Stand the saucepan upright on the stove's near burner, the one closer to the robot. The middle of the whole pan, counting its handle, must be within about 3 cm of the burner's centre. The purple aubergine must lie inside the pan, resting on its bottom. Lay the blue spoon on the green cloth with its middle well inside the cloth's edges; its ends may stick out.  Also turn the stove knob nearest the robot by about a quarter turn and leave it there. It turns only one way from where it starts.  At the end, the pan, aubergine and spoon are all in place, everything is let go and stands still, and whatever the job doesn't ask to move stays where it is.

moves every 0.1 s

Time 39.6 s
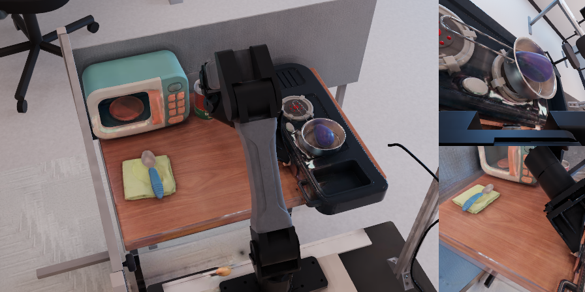C548 R540749462587548491528435430024

R496504512521500508490
R495504516527500511490
R495503517531500513490
R494502518533500514490
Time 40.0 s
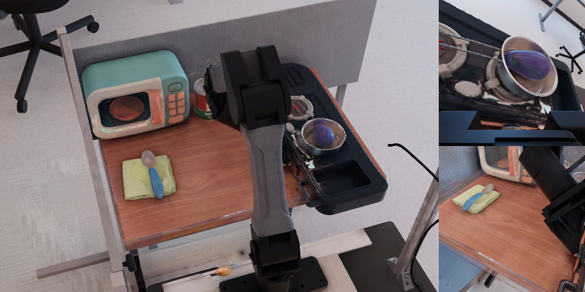C548 R540749462583555502533454418023

R494500519534500514490
R494498520534500514490
R494497520534500514490
R494495520534499514490
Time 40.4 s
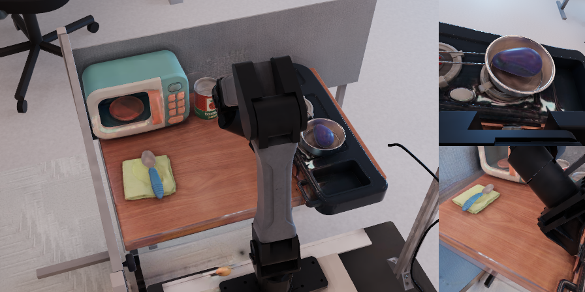C548 R540749462577561517536480409023

R494493519533499514490
R494492520533499514490
R494490520533499514490
R494489520533499514490
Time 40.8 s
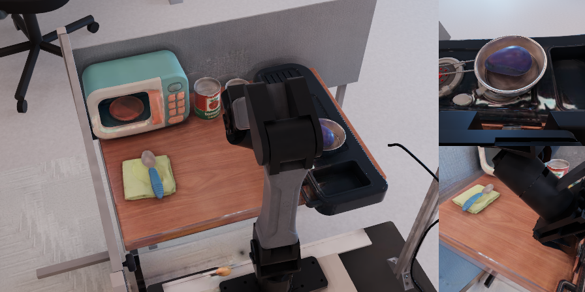C548 R540749462570562537537513408023

R494488520533498513490
R494487520533498513490
R494485520533498512490
R494483520533498512490
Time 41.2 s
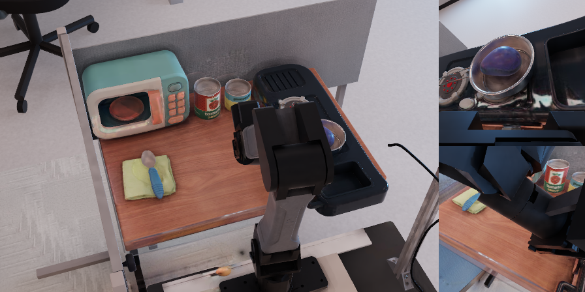C548 R540750462563557552534540415023

R494482520532498512490
R495481520531498511490
R495482518529498511490
R495482517528499510490
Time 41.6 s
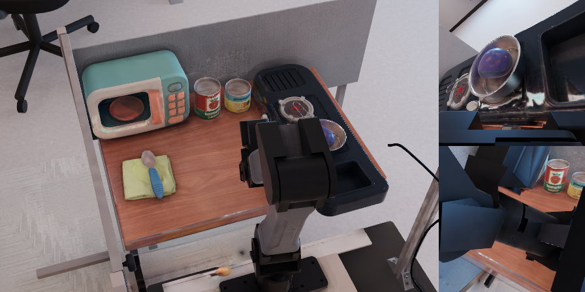C548 R540750462559550564530559425023

R496485514524499509490
R497488511520499508490
R497493509514499506490
R498497506509500504490
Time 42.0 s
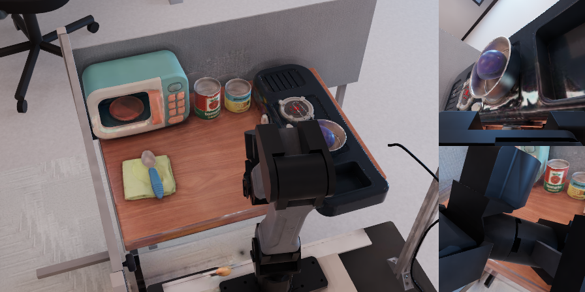C548 R540750462557545569527569433023

R498497506507500503490
R498497506505500503490
R498497505504500502490
R498497505504499502490
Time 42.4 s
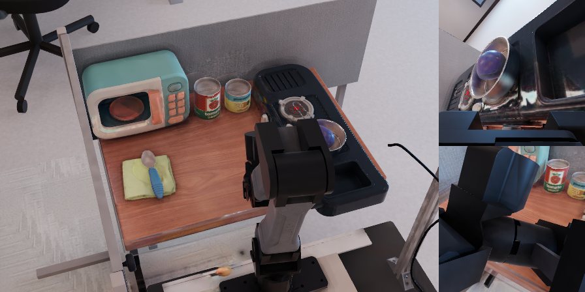C548 R540750463556544570527571434023

R498497505504499502490
R498497505504499502490
R498497505503499502490
R498497505503499502490
